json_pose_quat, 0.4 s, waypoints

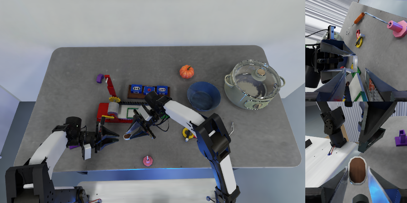R 252 92 133, -55 79 -27, 84 49 -25, 25. L 235 150 145, 6 -96 -28, -41 23 -88, 25. Camera -2 3 914, 47 -1 -88, -3 -100 0
{"right": {"position": [0.252, 0.092, 0.133], "rotation": [0.566, -0.460, -0.652, -0.208], "gripper": 0.025}, "left": {"position": [0.235, 0.150, 0.145], "rotation": [0.101, 0.186, -0.777, 0.593], "gripper": 0.025}}

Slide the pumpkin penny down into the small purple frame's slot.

{"right": {"gripper": 0.000}, "left": {"position": [0.244, 0.130, 0.144], "rotation": [0.099, 0.186, -0.775, 0.595]}}
